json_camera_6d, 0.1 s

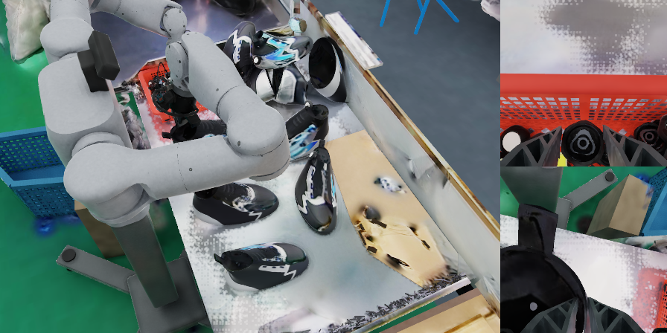R -192 -114 1172, -26 51 82, -54 -78 31, 6. L -199 -248 1511, 22 88 43, -91 34 -23, 28. Camera 1146, 0 -59 -81
{"right": {"position": [-0.192, -0.114, 1.172], "rotation": [-0.798, 0.365, -0.480, -0.543, -0.780, 0.310], "gripper": 0.006}, "left": {"position": [-0.199, -0.248, 1.511], "rotation": [0.343, 0.347, -0.873, -0.914, 0.338, -0.225], "gripper": 0.028}}

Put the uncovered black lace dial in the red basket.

{"right": {"position": [-0.192, -0.114, 1.172], "rotation": [-0.798, 0.365, -0.480, -0.543, -0.780, 0.310], "gripper": 0.000}, "left": {"position": [-0.202, -0.236, 1.532], "rotation": [0.349, 0.348, -0.870, -0.914, 0.332, -0.234], "gripper": 0.000}}
